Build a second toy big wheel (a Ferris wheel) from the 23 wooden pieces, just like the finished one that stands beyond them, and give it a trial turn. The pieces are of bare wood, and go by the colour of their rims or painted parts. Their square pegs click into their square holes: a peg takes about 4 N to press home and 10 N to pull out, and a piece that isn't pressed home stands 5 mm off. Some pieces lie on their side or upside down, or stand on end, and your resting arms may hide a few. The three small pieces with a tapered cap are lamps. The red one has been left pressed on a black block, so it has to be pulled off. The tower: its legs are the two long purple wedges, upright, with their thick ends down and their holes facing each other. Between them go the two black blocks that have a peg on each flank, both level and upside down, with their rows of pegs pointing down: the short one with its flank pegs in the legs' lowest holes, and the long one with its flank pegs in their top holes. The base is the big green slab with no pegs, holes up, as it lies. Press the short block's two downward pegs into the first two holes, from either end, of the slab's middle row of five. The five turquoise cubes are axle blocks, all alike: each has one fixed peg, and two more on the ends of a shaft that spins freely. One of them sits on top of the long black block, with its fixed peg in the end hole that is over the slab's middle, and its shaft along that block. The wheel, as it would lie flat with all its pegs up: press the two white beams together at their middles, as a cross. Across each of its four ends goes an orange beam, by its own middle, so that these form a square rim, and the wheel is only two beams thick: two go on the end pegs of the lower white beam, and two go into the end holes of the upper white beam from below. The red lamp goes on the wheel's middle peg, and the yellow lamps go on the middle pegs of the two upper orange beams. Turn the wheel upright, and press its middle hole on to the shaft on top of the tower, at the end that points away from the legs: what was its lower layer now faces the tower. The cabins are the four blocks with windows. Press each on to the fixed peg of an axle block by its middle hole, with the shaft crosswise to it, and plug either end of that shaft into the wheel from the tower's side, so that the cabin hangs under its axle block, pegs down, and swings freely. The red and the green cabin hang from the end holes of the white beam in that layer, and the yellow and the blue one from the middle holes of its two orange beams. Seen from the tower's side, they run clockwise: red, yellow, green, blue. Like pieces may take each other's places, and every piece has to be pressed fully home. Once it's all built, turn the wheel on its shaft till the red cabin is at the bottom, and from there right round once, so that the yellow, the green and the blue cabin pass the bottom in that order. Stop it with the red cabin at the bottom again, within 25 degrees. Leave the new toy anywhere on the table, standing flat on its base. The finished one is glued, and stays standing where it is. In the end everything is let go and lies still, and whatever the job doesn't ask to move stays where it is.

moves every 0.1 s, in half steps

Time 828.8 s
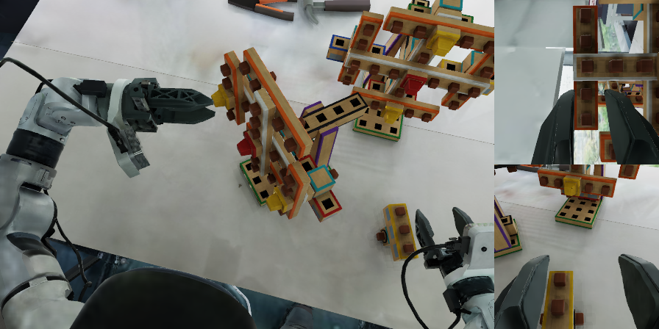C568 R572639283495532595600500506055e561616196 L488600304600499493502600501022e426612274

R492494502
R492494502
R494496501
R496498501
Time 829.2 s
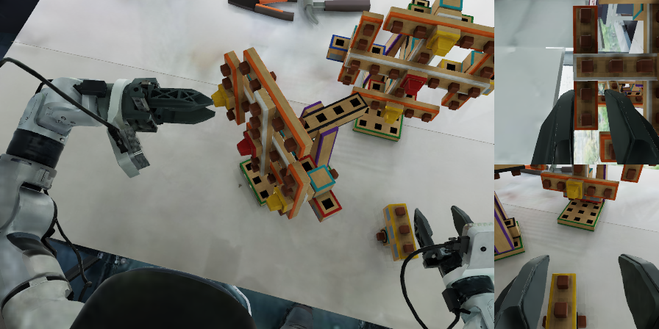C568 R571639283494531595600501506055e561616196 L488600304600499493502600501022e426612274

hold
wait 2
L522502497
L538502498498500498500
L543504499
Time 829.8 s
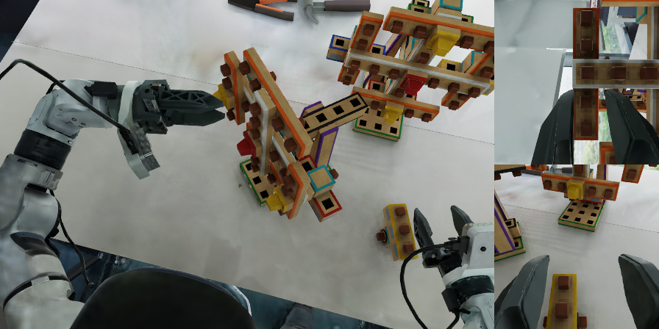C568 R571639283494530595600501507055e561616196 L492600304600498492502600499022e427613275

L535502500498500500500
L527502500
L523500501
L520500500
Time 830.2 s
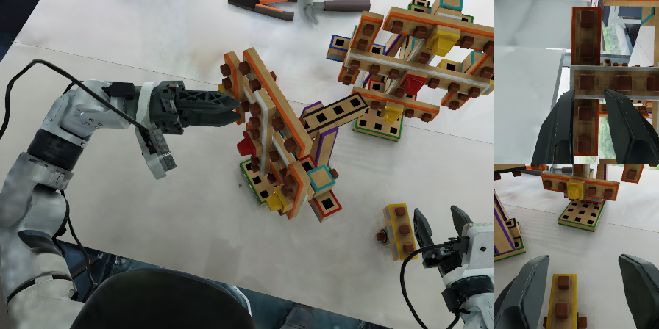C568 R571639283494530595600501507055e561616196 L497601304600497492503600498022e429614276

L520500498
L520500498
L520498498
L516498498
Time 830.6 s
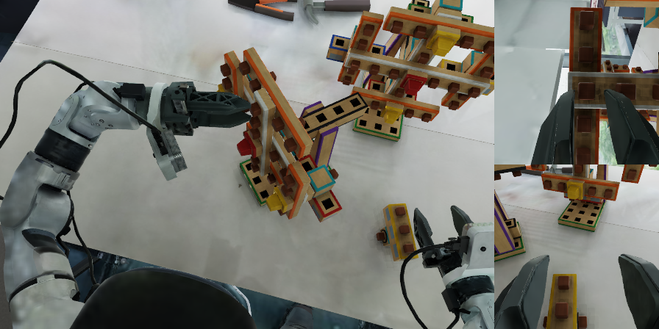C568 R571639283494530595600501507055e561616196 L500601303600498492502600498022e430614276

L508498500
L504498501
L502498500502500500478
L502498500502500500478
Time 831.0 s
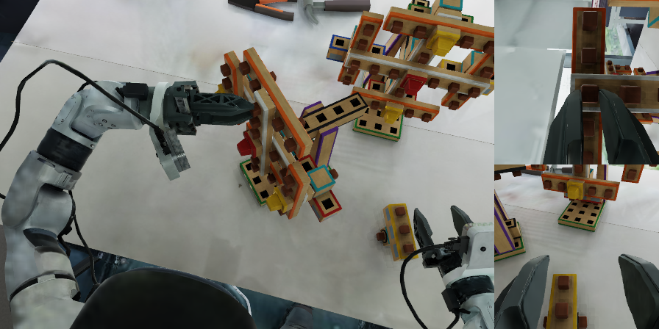C568 R571639283493530595600501507055e561616196 L501600303600497492503600498013e431615277

L502502500502500502488
L502502500502500502488
L500502500500500502488
L500502502
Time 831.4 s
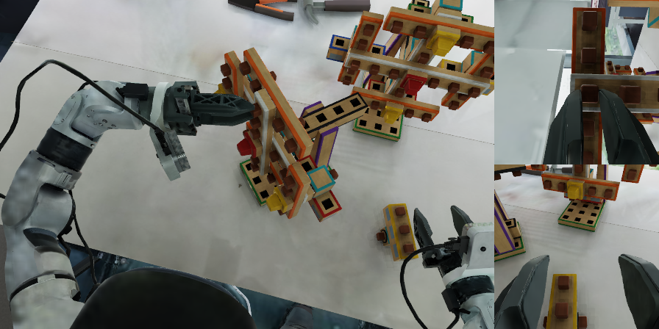C568 R571639283493530595600501507055e561616196 L501600303600497492503600499013e431614277

hold
hold
hold
hold
L506502489514498507490
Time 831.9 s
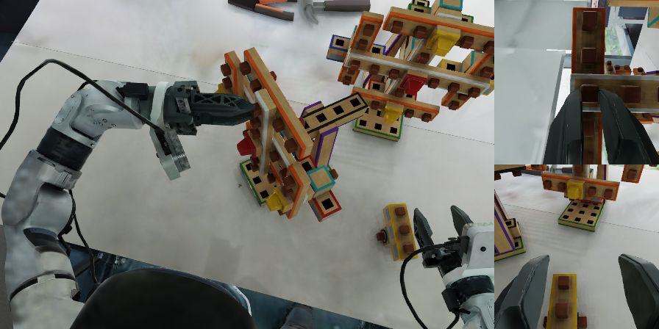C568 R571639283493530595600501507055e561616196 L501600303600498492502600499013e431614277

L513504477530498514490
L517506466541498520490
L517510466544498521490
L517514467544498521490
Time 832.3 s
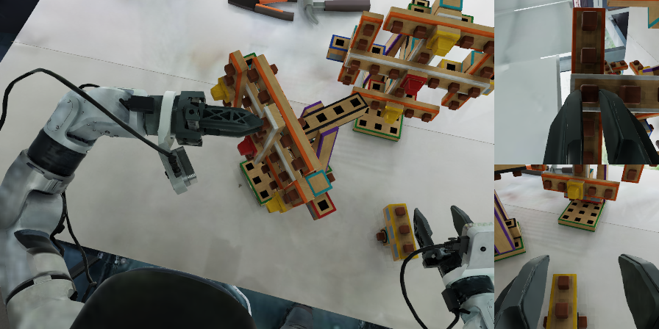C568 R571639283493530595600501507055e561616196 L504601298599511494491597522013e429613276

L515516468544498521490
L516518470544498521490
L514522470544498521490
L514524472544498521490
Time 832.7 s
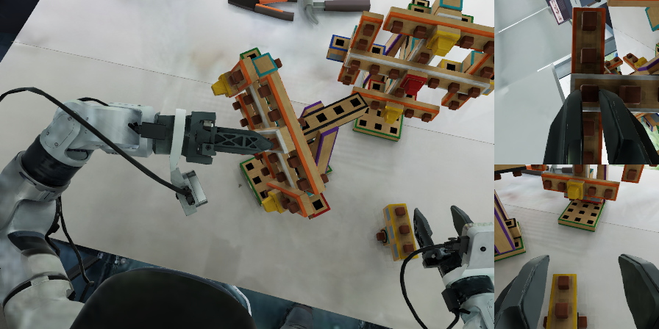C568 R571639283493530595600501507055e561616196 L507604292597524499479587546013e427611275

L512526473544498521490
L513528477542498521490
L511530477544498521490
L510534479544498521490
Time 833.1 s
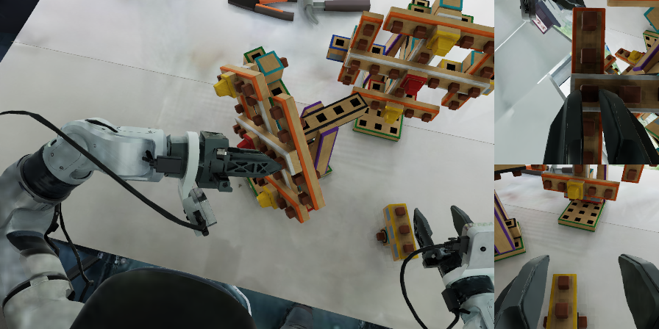C568 R571639283493530595600501507055e561616196 L509609287593535507469569565013e427611275

L510534481544498521490
L509536484544498521490
L507538486544498521490
L506540489544498521490
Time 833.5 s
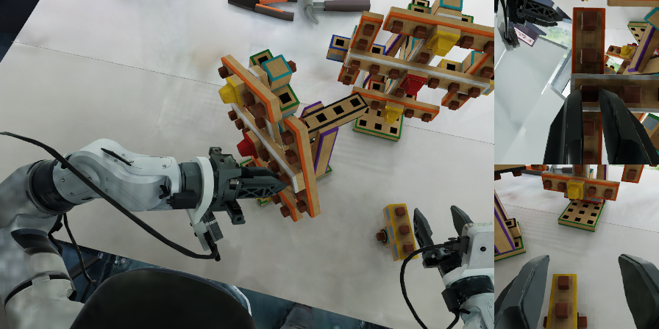C568 R571639283493530595600501507055e561616196 L511615284588543518462546580013e429611276

L506540490544498521490
L503528497528498514490
L502526500525498513490
L500526500525500513490
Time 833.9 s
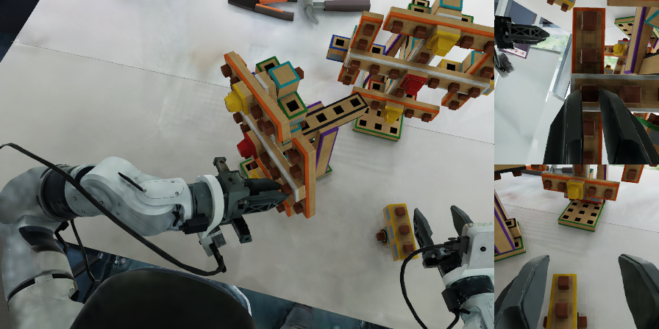C568 R571639283493530595600501507055e561616196 L511620283584547526458527587013e431612277

L502528500528500514490
L500520500519500510490
L500516502516500509490
L500518502516498509490
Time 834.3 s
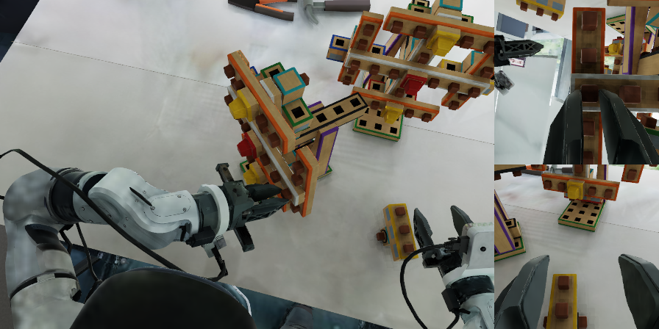C568 R571639283493530595600501507055e561616196 L512623283581549532457514589013e432613278

L500520502519500510490
L500520502521500510490
L498518502518500508490
L498512502511500506490
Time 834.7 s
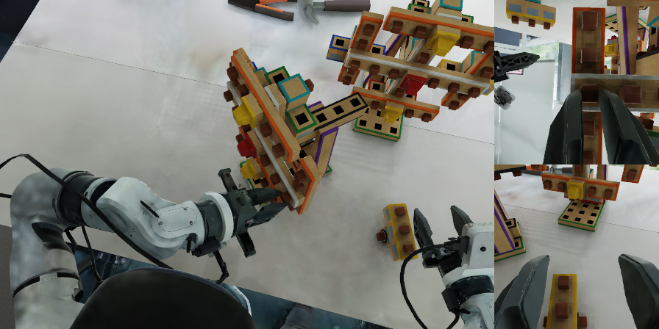C568 R571639283493530595600501507055e561616196 L512626282579549537456503590013e434613278

L498506502e506512499
L499504504e504512499
L499504504
L499502504
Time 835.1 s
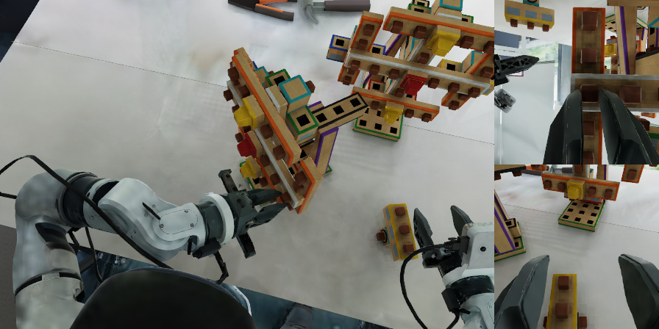C568 R571639283493530595600501507055e561616196 L512626282579549538456501590013e435614279

hold
hold
hold
hold
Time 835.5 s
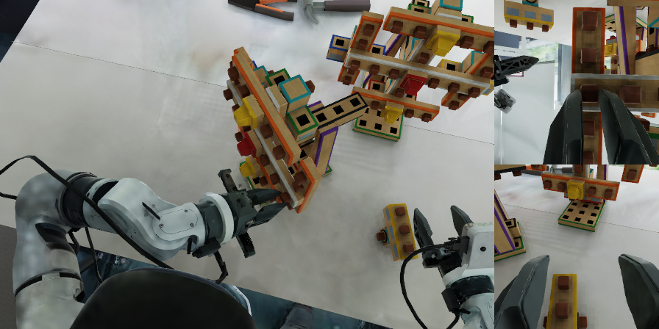C568 R571639283493530595600501507055e561616196 L511626283579549538457501590013e435615278

hold
hold
hold
R494518493484506500500
R487538487467510499500
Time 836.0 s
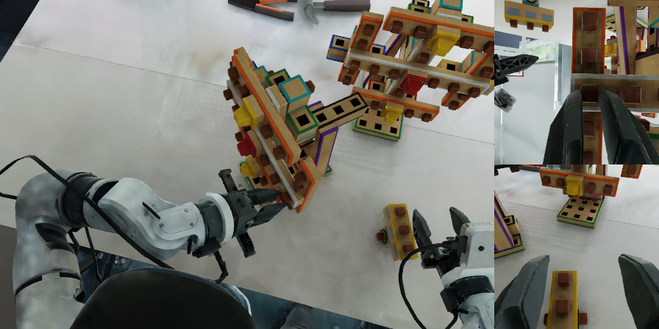C568 R571639283495532594600501506055e561616196 L512626283579549537457501590013e435615278

R482548484459510499500
R484540485465508500500
R489536486469508501500
R493526489480506500500
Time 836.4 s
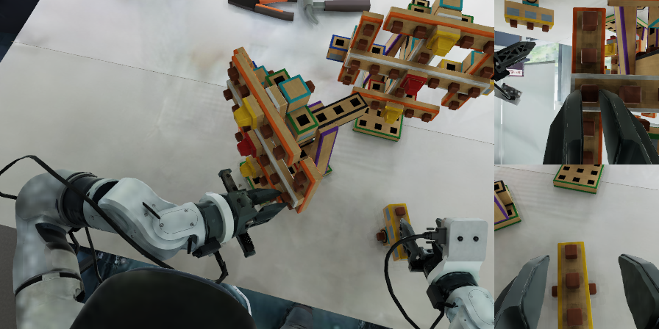C568 R568647280500553585600501500055e563611197 L512626283579549537457501590013e435615278

R494522491484504502500
R494518493486504501500
R494518493484504500500
R494518493484504500500
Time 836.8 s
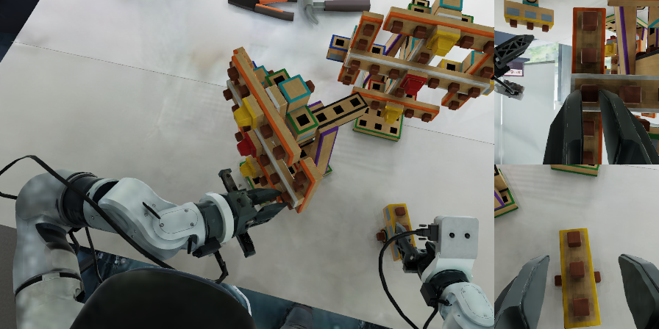C568 R567650279502560580600501497055e564609199 L512626283579549537457501590013e435615278

R494520493484504500500
R494520493485504499500
R497516495487502499500
R499510494492500500500
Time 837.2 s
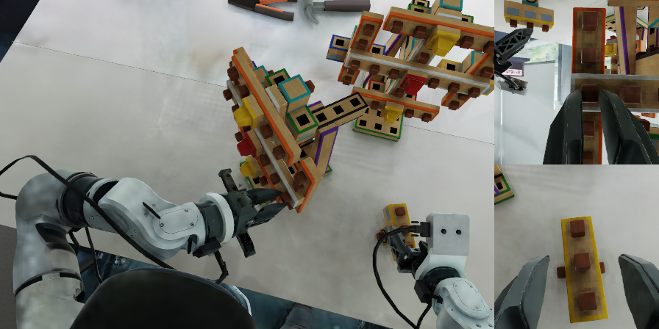C568 R566652278503566575600501495055e565608201 L512626283579549537457501590013e435615278

R502504498
hold
R504502499
hold
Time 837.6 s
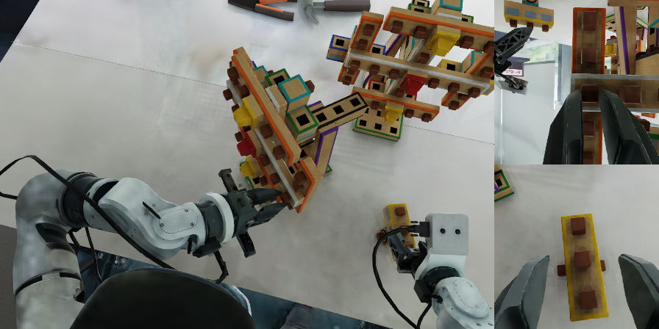C568 R566652278503567574600500495055e565608202 L512626283579549537457501590013e435615278

hold
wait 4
R496512511492492500500
R492526520482484500500
R492538520477486499500
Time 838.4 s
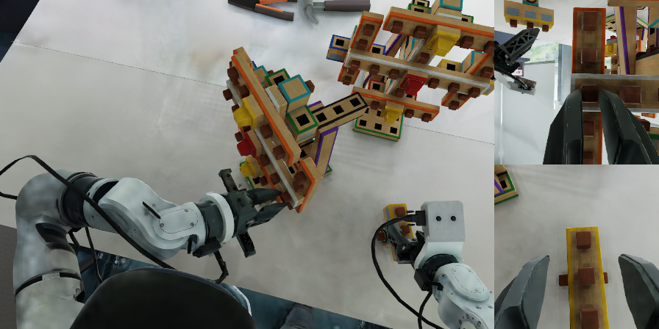C568 R565653282499569572600499502055e566607206 L512626283579549537457501590013e435615278

R496548509478490501500
R498548502480494500500
R500536500485496499500
R500528500492498500500
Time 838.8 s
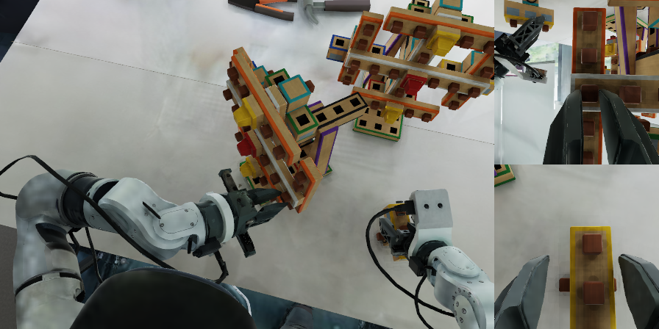C568 R564659284495576565600501506055e567609213 L512626283579549537457501590013e435615278

R500520502
R502516508
R501514512
R501514512
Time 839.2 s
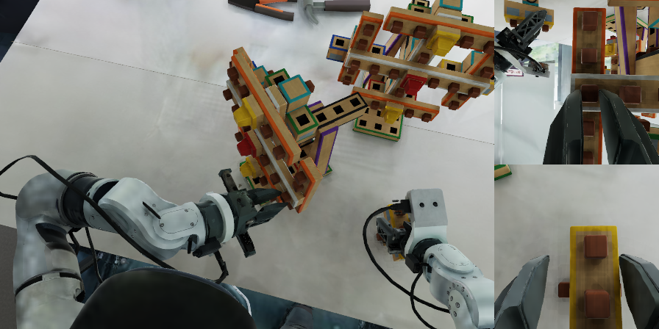C568 R564661285495576564600501507055e567611214 L512626283579549537457501590013e435615278

R500512508
R501506504
hold
R501500504500500498460
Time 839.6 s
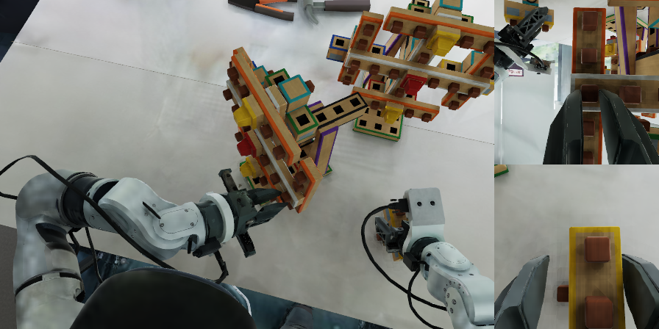C568 R564663286495577564600501507048e567612215 L512626283579549537457501590013e435615278

R501498504500500498460
R498498502502500500460
R498500500502498500468
R498500500502498500468
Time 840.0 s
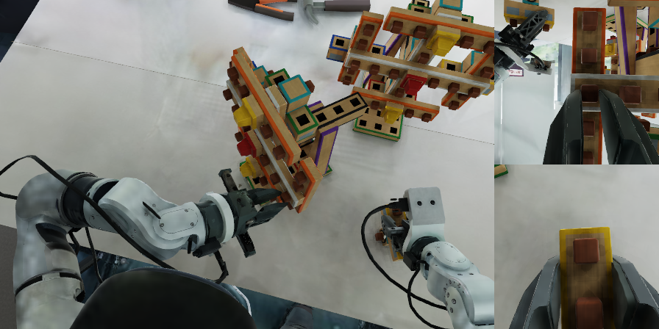C568 R564663286495577564600501507032e567613215 L512626283579549537457501590013e435615278

R500500500500500500468
hold
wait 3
R496474501504498501490
R494450501509498502490
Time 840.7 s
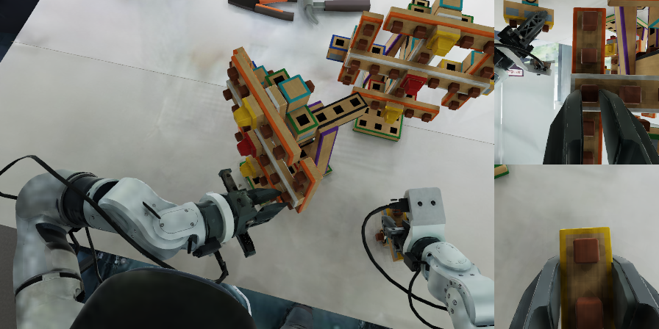C568 R564661286495576565600501507032e567612214 L512626283579549537457501590013e435615278

R488442503524494507490
R483448506537494510490
R478450511547492510490
R480440519553490507490
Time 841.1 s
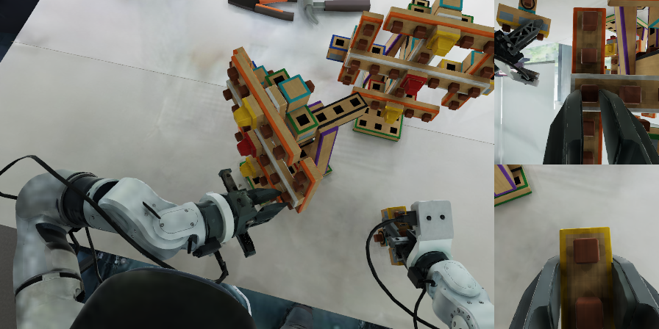C568 R561656284489564576599506509032e566611206 L512626283579549537457501590013e435615278

R479442517553488507490
R482444512551490507490
R482448510549490508490
R481452506548490506490
